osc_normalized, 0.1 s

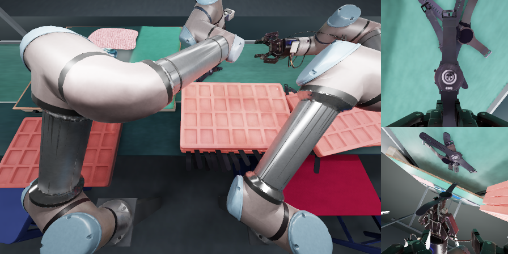R 734 -326 194, 5 99 -9, -91 1 -40, 62. L 780 -171 159, 31 -38 -87, 92 37 17, 18. Camera 120 0 649, 40 0 -91, -1 -100 0

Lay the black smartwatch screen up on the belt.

[0.000, 0.000, 0.000, 0.000, 0.000, 0.000, -0.41, -0.012, -0.012, 0.011, -0.023, -0.016, -0.023, 0.99]
